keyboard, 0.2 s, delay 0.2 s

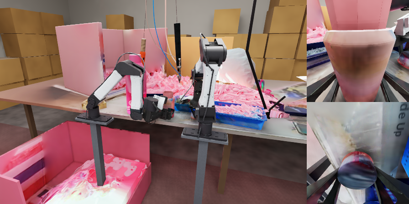R 254 408 981, 0 100 -5, 47 4 88, 65. L 84 399 1035, 60 7 80, 80 0 -60, 80. Camera 447, 0 32 95, 100 0 0

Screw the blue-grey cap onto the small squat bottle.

R> a11 r22 w11 i2 q8 x41 L> x41
